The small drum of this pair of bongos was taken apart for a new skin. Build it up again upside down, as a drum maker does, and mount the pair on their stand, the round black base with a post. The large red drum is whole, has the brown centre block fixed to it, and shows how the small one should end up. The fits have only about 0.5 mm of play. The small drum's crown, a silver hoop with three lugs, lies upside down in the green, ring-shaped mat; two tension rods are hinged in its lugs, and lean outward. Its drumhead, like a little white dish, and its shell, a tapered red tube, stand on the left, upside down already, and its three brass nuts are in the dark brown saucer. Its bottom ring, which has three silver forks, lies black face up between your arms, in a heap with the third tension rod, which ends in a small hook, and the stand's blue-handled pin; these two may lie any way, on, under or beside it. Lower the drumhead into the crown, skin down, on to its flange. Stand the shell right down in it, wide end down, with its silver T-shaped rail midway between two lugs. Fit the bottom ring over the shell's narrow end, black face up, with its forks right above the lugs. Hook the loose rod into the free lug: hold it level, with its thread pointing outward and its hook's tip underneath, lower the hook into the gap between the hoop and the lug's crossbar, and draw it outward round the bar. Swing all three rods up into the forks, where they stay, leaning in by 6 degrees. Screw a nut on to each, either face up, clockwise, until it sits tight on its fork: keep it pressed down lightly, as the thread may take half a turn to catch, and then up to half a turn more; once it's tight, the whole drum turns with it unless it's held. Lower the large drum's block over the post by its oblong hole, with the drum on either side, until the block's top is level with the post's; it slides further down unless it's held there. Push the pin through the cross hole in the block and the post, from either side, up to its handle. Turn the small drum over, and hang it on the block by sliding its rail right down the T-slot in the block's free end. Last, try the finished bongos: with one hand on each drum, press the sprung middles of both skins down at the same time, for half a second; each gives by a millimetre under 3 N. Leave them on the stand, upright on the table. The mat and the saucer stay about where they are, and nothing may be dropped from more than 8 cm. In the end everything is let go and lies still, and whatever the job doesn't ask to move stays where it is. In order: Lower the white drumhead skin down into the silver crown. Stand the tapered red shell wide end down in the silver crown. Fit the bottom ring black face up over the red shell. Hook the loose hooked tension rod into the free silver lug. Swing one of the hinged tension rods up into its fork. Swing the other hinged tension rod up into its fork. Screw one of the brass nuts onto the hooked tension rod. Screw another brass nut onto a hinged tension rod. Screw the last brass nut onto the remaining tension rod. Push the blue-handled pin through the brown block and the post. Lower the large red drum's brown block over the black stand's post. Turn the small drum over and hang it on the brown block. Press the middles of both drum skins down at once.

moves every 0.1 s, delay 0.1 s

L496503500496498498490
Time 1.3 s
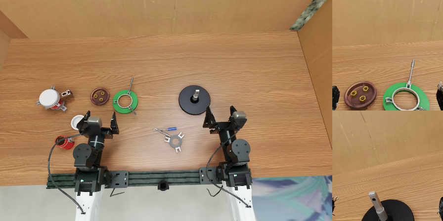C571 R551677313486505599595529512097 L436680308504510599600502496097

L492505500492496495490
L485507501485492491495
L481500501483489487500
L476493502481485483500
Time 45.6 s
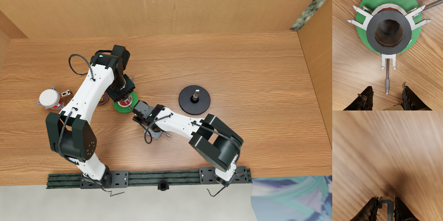C571 R487716301490599504549501587014 L455691329499600498578502563031

R496458509488528510490
R500477500482534509490 L502498499501505501493
R501483494478537508490 L504497497501511501493
R499484491477538506490 L506494494502520502495
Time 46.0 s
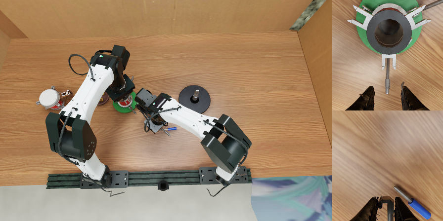C571 R489708301485599493573516566014 L455691328499600499579501561025

R498484491476538506490 L509492492503527502500
R497483494476539505490 L511489489504535503500
R497483496475539504490 L510488488504541504500
R496481498475540503490 L510488487504545506500
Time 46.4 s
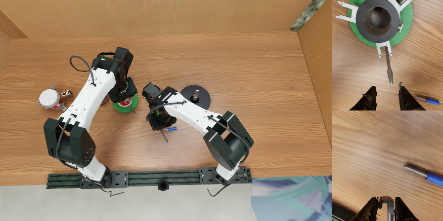C571 R491706298478595476592528527014 L459687325500600502593499536024

R495480499474539503490 L510488488504547506500
R496480499474539503490 L510489488504547507500
R496480499473538502490 L509488487504547507500
R497480498472538501490 L509488487504548508500
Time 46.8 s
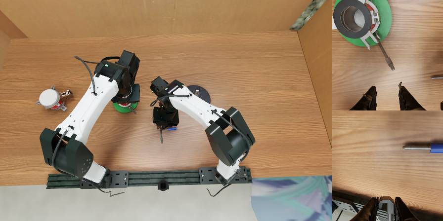C571 R492703298467587464594529482014 L463683320499600508600502492024

R498481497471537500490 L509488487505548508500
R499482497470536500490 L510489488505548509500
R500483495468536499490 L509489487504547509500
R501484493466535498490 L510489488504547510500
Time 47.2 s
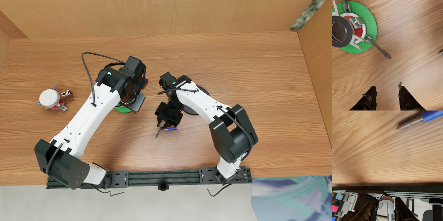C571 R493699298453577457580516442014 L467678315499599514585508448024

R502483493465534498490 L510489488504547510500
R502483493464533499490 L510488488505547510500
R502482494464533499490 L510488488505547510500
R501481495465531499490 L510488488505547511500
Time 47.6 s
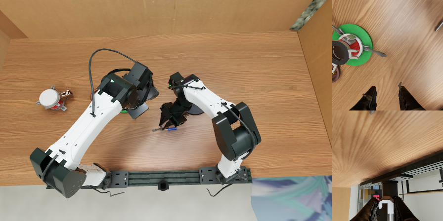C571 R495697297440564451555488417014 L471674311500598519553516417024

R500480497467529500490 L511489488505547512500
R499480498471525501490 L511489488506546512500
R499480499475521502490 L512487489506546511500
R499480500481517502490 L511486489507546512500
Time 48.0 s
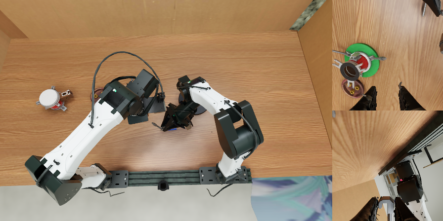C571 R496696295430551450531459414014 L476670306501597524509524403024

R499481501485514503490 L512486489507546512500
R499482501491509503490 L513485490508546512500
R499483501496506504490 L513484490508545512500
R499485501500504504490 L514482491509545512500
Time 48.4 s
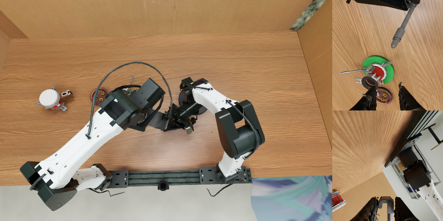C571 R496694295425545451522447418014 L479667301503596528463527411024

R499486501501503504490 L515481491509545512500
R500486501501502504490 L517480494510543510500
R500487501502502504490 L517481496511541509500
R500489501502501503490 L515487499510535508500
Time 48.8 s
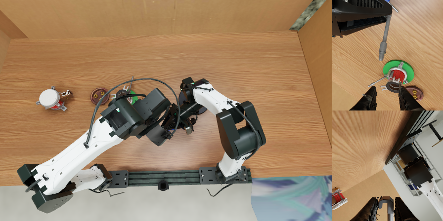C571 R495692296424544453521448418014 L483664296506595532427525437024

R500493500 L515493502509531507500
R500498500 L512503508506520505500
L508513510504512504500
L503514507502506503500
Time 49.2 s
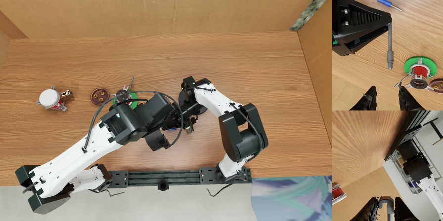C571 R495691296423543453521449417014 L488664297511593536414527458024

L501509504501504503500
L501502504501503502500
L501500504
L501500504
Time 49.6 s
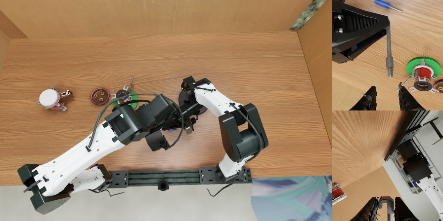C571 R495691296423543453521448417014 L488666297510593536412525460024

L501500504
L501500504
L500500503
L500500503
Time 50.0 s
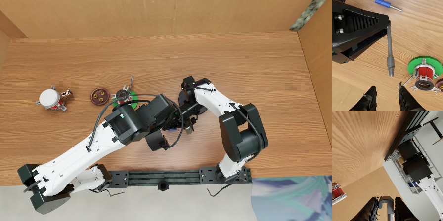C571 R495691296423543453521448417014 L488666298510593536411525462024

L501501502
L501501502
hold
hold
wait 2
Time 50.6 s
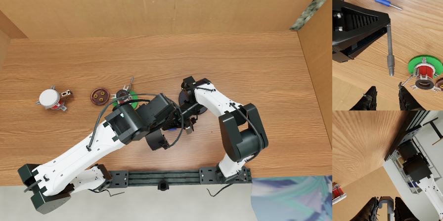C571 R495691296423543453522449417014 L488666298510593536411524461024

hold
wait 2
L500505503500499498500
L500511505500498497500
L497519504499498498500
